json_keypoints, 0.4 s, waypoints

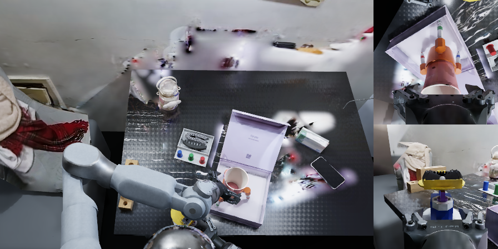R 264 -20 42, 62 76 -22, 78 -63 0, 76. L 371 -170 191, 45 -48 -76, 72 69 -1, 101. Camera -31 -5 1344, 49 0 -87, 3 -100 1
{"right": {"points": [190.0, -110.9, 67.7, 226.8, 10.2, 41.7, 301.2, -50.4, 41.8]}, "left": {"points": [317.2, -113.1, 281.5, 414.6, -128.6, 190.3, 326.8, -212.1, 191.1]}}

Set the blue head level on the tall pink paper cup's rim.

{"right": {"points": [202.2, -97.7, 64.0, 239.4, 23.4, 38.1, 313.6, -37.4, 38.3]}, "left": {"points": [309.6, -105.5, 294.7, 407.5, -121.1, 203.7, 319.0, -204.8, 204.3]}}
